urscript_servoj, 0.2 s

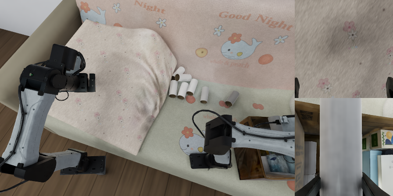R joints -106 63 75 -88 -34 -103, 42 -507 251, 48 -34 -81, -7 -93 35, 40. L joints -17 76 100 -85 -9 -14, 268 259 315, 49 1 -87, 0 -100 -1, 98. Camera -102 14 892, 46 -3 -89, -4 -100 1
servoj([-1.8436, 1.0942, 1.3039, -1.5392, -0.5869, -1.7949]) # right
rq_move(151) # right
servoj([-0.2900, 1.3347, 1.7370, -1.4865, -0.1505, -0.2415]) # left
rq_move(0) # left

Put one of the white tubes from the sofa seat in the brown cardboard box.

servoj([-1.8160, 1.1158, 1.3058, -1.5311, -0.5442, -1.7622]) # right
rq_move(157) # right
